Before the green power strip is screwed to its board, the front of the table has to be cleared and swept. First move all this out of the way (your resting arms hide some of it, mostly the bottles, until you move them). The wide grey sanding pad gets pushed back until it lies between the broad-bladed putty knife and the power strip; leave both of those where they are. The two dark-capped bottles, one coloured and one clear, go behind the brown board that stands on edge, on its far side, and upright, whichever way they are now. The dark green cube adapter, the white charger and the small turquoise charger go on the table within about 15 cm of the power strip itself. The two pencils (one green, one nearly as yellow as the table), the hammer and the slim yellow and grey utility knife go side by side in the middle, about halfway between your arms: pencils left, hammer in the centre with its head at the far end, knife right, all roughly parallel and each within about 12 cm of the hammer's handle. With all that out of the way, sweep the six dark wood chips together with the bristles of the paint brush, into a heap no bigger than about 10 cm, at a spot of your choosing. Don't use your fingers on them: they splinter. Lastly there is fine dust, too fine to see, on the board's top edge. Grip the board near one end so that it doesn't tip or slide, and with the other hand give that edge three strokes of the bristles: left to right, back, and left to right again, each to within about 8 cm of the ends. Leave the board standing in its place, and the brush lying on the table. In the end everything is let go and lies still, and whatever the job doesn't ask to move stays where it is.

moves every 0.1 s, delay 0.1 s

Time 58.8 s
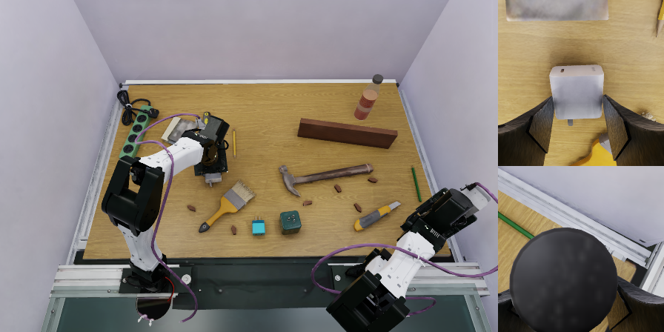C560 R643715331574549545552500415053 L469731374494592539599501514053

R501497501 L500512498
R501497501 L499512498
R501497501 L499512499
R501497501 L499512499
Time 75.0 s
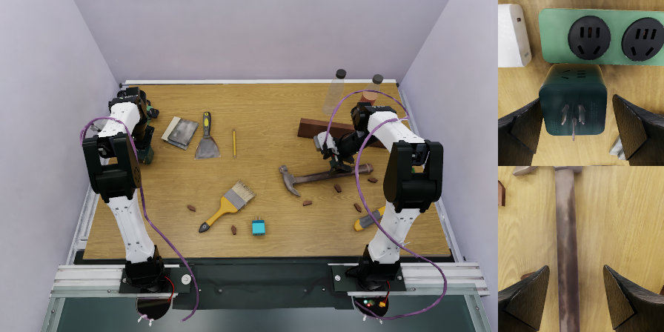C560 R564726375436576491482496598058 L409730391461592501510503599074

R496497489494500505500 L492496494497498505500
R496496489494500505500 L492496493497498505500
R496497489494501505500 L493496493497498505500
R496497489494501505500 L494496494497498505500
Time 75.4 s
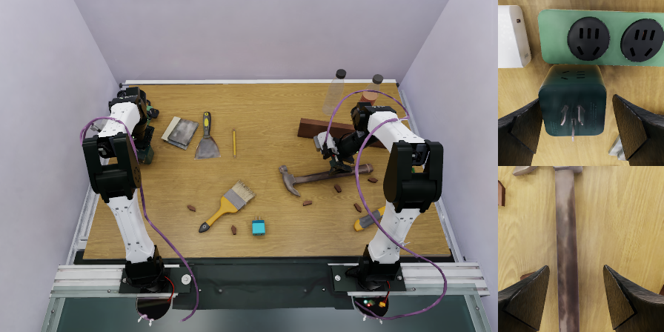C560 R564726375436576491481496598058 L409730391461592501510503599074

R497497489494501505500 L494488494497498505500
R497497489494501505500 L493481493497498505500
R497497489494501505500 L496458492497499505500
R496497489494501505500 L498435491498501505500
R496497489494501505500 L515429480498508505494
R497497489494500504500 L532434466497514505494
R497498489494500503500 L555451448496523504500
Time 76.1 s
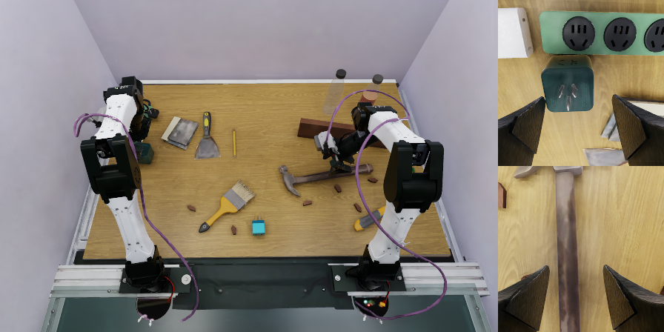C560 R563725375435575491482496598058 L412717391460592505514501599069

R498498490494500503500 L569465439496530504500
R498498491495500503500 L573480437496533504500
R498498492495500503500 L572487443498533503500
R498498492496500503500 L571489451500532502500
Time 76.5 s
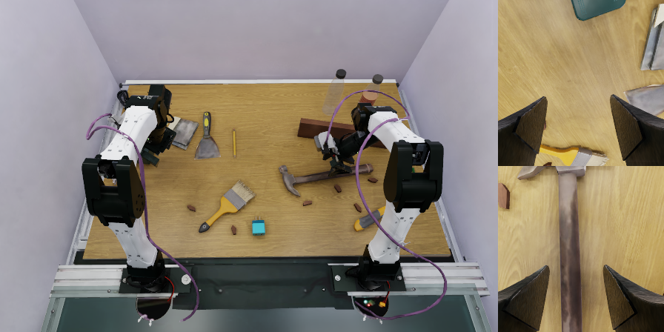C560 R563725374435575490481497598058 L437710372463592514546506589069

R498498492496501503500 L571490452501532501500
R498498492496501503500 L572490452501532500500
R498498492495501503500 L572490451501531500500
R498497493496500503500 L572491451501531500500
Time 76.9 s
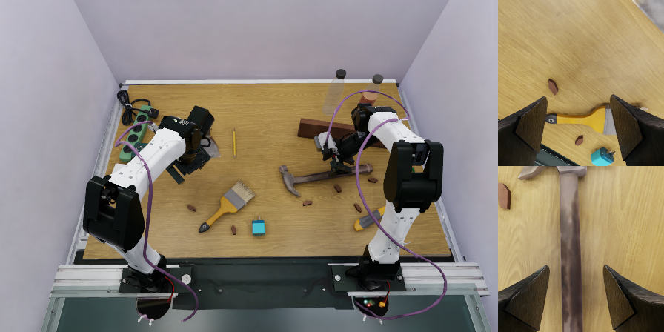C560 R563726374434575490481497598058 L461710357471592526575505565069

R498497494496500503500 L571492450501530500500
R498497494496501503500 L569494449501529500500
R498497494496501503500 L568494449501527499500
R498497494496501503500 L566501452501526499500
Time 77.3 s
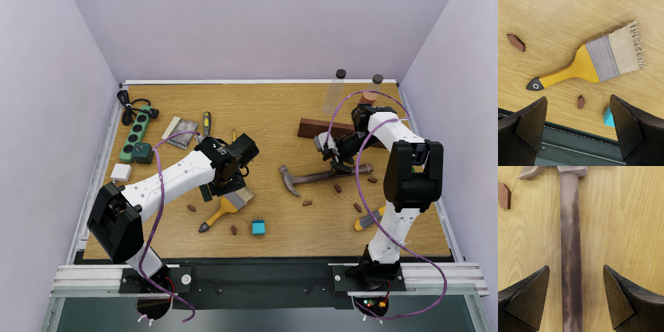C560 R563726374434575489481497598058 L486710340484593534594504533069

R498497494496501503500 L567507457501526499500
R498497494496500503500 L556519470501521499500
R498497494496500503500 L545526480502516498500
R498497494496501503500 L526523493502509498500
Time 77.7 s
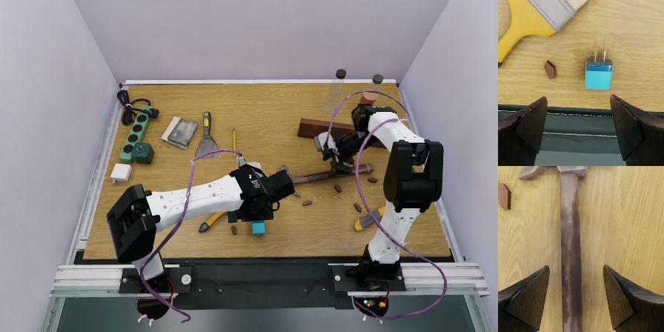C560 R563726374434575489481498598058 L504717327495593536600504506069

R498496494496501503500 L511520500502504499500
R498496494496501503500 L503511503
R498496494496501502500 L501503503
R498496494496500502500 L499499502
